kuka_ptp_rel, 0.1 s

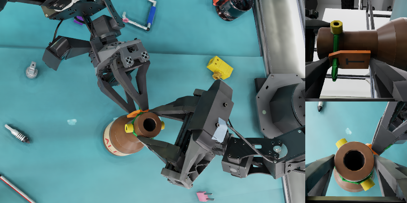R joints 17 2 22 -50 45 80, -41 -18 164, 35 61 -70, 86 -50 0, 43. L joints 26 39 3 -85 95 -139, -3 -9 131, -95 -30 0, -1 3 -100, 47. Camera -114 199 696, 19 -38 -90, -9 -92 37

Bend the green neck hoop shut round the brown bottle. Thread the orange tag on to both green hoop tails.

R: GRIP(0.0)
L: PTP_REL {A1 0.08, A2 0.23, A3 -0.06, A4 -0.05, A5 0.14, A6 -0.37}
L: GRIP(2.4)
